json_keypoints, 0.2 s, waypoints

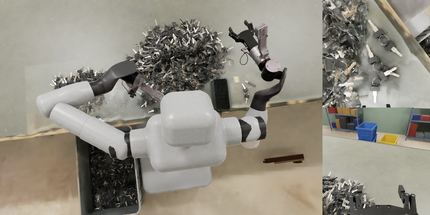R 466 -321 248, 93 28 -24, 29 -96 2, 71. L 286 175 47, -2 -4 -100, -80 60 -1, 41. Camera -52 95 1350, 18 -3 -98, -12 -99 0
{"right": {"points": [354.8, -354.8, 277.3, 453.2, -278.1, 247.5, 479.6, -364.8, 249.5]}, "left": {"points": [288.4, 179.3, 167.2, 261.4, 193.0, 47.2, 310.1, 156.2, 47.5]}}

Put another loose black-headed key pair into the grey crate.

{"left": {"points": [285.2, 174.9, 163.9, 258.6, 188.8, 43.7, 307.5, 151.9, 44.2]}}
